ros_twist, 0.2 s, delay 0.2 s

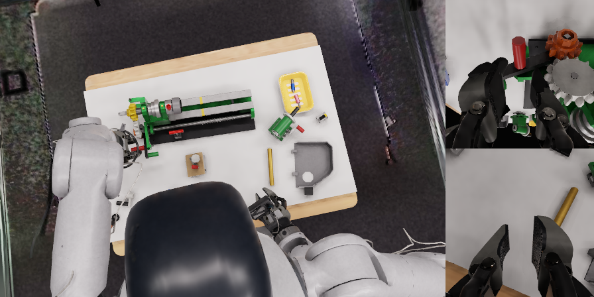R 185 -177 79, 84 24 -49, 37 -91 18, 22. L 394 173 104, 2 -24 -97, 100 -2 2, 20. Camera 155 -49 1361, 14 -3 -99, -20 -98 0

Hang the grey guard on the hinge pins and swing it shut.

right_twist: {linear: {x: -0.073, y: -0.110, z: -0.016}, angular: {x: 0.14, y: 0.03, z: -0.42}}
right_gripper: {position: 0.021}
left_twist: {linear: {x: 0.000, y: 0.000, z: 0.000}, angular: {x: 0.00, y: 0.00, z: 0.00}}
left_gripper: {position: 0.020}
